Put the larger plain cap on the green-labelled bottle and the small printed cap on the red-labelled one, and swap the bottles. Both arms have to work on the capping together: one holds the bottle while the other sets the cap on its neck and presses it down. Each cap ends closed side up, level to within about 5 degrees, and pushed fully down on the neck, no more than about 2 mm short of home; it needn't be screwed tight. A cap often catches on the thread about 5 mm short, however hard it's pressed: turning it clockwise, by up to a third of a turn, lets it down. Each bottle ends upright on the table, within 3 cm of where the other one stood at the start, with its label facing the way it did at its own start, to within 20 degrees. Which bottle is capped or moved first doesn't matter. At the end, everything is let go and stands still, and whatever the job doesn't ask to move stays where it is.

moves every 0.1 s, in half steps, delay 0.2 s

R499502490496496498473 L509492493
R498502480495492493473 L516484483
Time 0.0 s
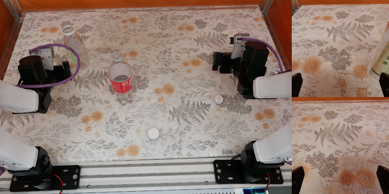C561 R575661385496546589600503503091 L418663377490542590600503509091

R491506449487478487487 L533466465502504502500
R485506422484464478500 L549446446504506502500
R482510388480450474500 L567432428508510501500
R478522365475440470500 L572430414508510499500
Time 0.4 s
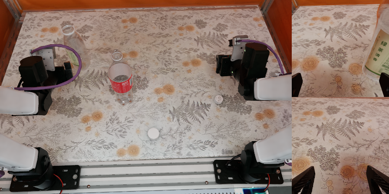C561 R575661381493549587600500508065 L422660374492541591600504507091

R470536351473436471500 L577436403508514497500
R462544346472432473500 L576442398509516495500
R461548358476438482500 L576450395509522493500
R462548370479446488500 L574456394507528491500
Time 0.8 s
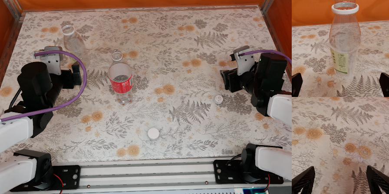C561 R574660364481556581594486531065 L437642362505529596600503494091

R463542400482458494500 L578464397505536492500
R467532423486466499500 L583468401503542494500
R473522449488476501500 L590478414500544502500
R481516466492486503500 L593476424499544506500
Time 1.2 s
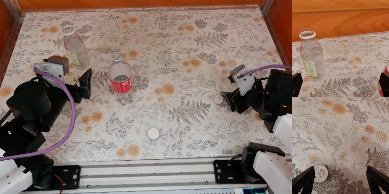C561 R571664347469563571583481553065 L455628343532514594595498468091

R484512478494490503500 L578480455502532504500
R488508483496492504500 L564486482506520503500
R487506487496494504500 L537500507504504500500
R489506487497494506500 L520492518508496497500
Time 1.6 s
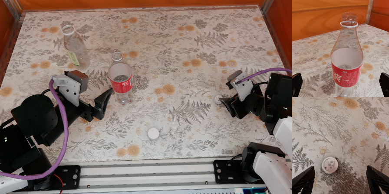C561 R570665344467565568580481556065 L471630332554519582584500445091

R489504487497494506500 L507480515511496491500
R489504489497494506500 L501476510511496491500
R489504489497496506500 L499480506509496493500
R491504489498496504500 L500482504507498495500
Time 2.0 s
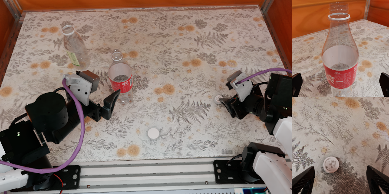C561 R570666344467565568580481557065 L473631334553520582584501445091

R491506489496496504500 L498486504507496495500
R491506489495496506500 L498488504507498495500
R491504489497496506500 L498488504504498496500
R491504489498496504500 L498490504504498496500
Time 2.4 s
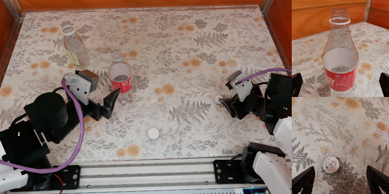C561 R570666344466565568580481557065 L474630334553518583584501446091

R491506489498496504500 L500488502504498496500
R491506489496496504500 L500488502
R491506489496496504500 L498488502
R491504489498496504500 L498488504504498496500
R491504489498496504500 L498488504504498496500
R491504489498496504500 L498488504504498496500
R491504489498496504500 L500488502504498496500
R489508491493496505500 L503492506504498496500
R488512495491494505500 L505496511504498496500
R486522503488492505500 L512508525504494496500
R483528512484490505500 L521516534506494497500
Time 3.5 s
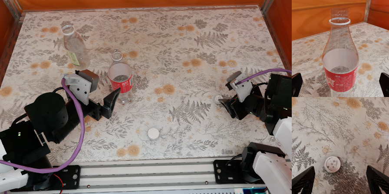C561 R569666343466565568580482558065 L474631334553518583584501446091

R480532522480488504500 L528526547507492495500
R483522537484488503500 L529522555509490491500
R492508547492492501500 L529512557513490485500
R498502548498496500500 L527502557516490481500
